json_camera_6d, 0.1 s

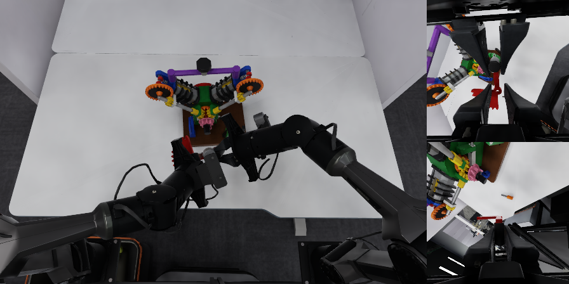R 10 28 676, -72 21 67, 42 89 17, 18. L -31 49 684, 27 -29 92, 35 92 19, 24. Camera 849, 2 -39 -92
{"right": {"position": [0.010, 0.028, 0.676], "rotation": [0.559, -0.399, 0.727, 0.418, 0.893, 0.169], "gripper": 0.018}, "left": {"position": [-0.031, 0.049, 0.684], "rotation": [0.896, -0.274, -0.351, 0.354, 0.916, 0.189], "gripper": 0.024}}

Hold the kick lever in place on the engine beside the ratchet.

{"right": {"position": [0.010, 0.028, 0.676], "rotation": [0.559, -0.399, 0.727, 0.416, 0.893, 0.170], "gripper": 0.000}, "left": {"position": [-0.039, 0.060, 0.679], "rotation": [0.959, -0.111, -0.261, 0.176, 0.955, 0.238], "gripper": 0.025}}
